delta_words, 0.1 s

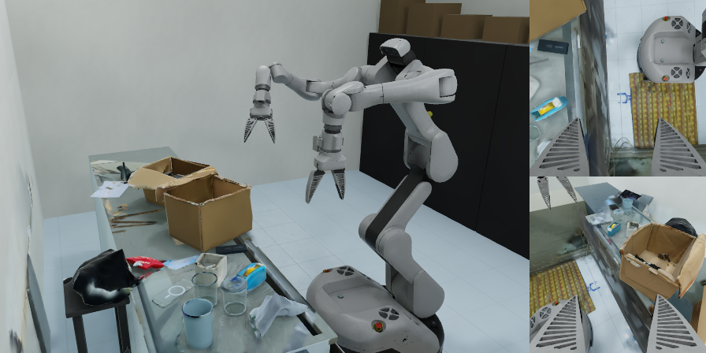R -23 563 2002, -5 74 -67, -100 0 7, 119. L 205 623 1488, -5 100 4, 93 3 36, 118. Base. Camera 885, 0 34 94, 100 0 0

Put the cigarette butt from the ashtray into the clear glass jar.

R right 0 L right 0 tipaway 0 B510501500
